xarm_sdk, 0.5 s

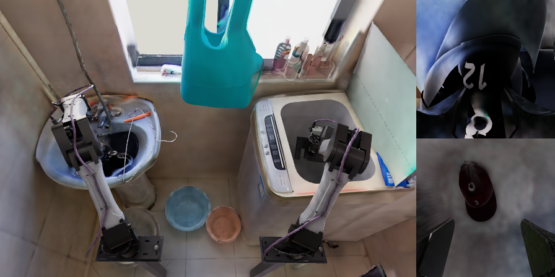R 424 -446 687, 58 -8 -81, -13 -99 0, 87. L 381 524 788, -20 41 -89, 92 -23 -32, 39. Camera -160 24 1664, 57 -1 -82, 1 -100 1
right.set_servo_cartesian([423.6, -446.1, 686.9, 179.8, -36.1, -7.4])
right.set_gripper_position(848)
left.set_servo_cartesian([380.6, 524.3, 788.3, -160.3, -19.6, 69.3])
left.set_gripper_position(385)

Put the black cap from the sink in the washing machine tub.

right.set_servo_cartesian([421.5, -446.2, 714.7, 180.0, -36.9, -7.4])
right.set_gripper_position(850)
left.set_servo_cartesian([374.7, 522.4, 799.0, -159.3, -19.2, 68.9])
left.set_gripper_position(0)
